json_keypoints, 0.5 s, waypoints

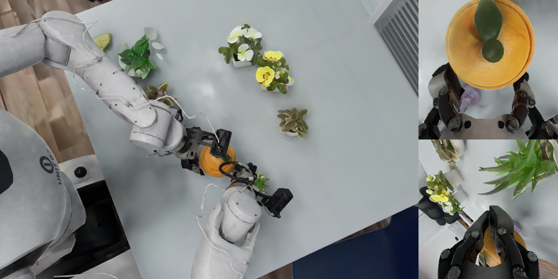R 517 -106 134, 43 46 -78, -70 -37 -61, 0. L 426 -29 125, 41 -30 -86, -60 -80 0, 87. Camera 348 -233 1191, 10 22 -97, 91 -41 0
{"right": {"points": [465.7, -161.6, 227.1, 524.1, -102.6, 139.8, 510.1, -110.1, 127.7]}, "left": {"points": [377.6, 7.1, 228.4, 393.9, -72.0, 124.7, 458.7, 13.4, 125.1]}}

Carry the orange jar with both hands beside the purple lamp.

{"right": {"points": [405.1, -169.9, 186.2, 459.5, -106.7, 99.3, 445.6, -114.5, 87.2]}, "left": {"points": [323.6, -17.2, 193.7, 340.7, -97.1, 91.2, 405.0, -13.5, 91.0]}}
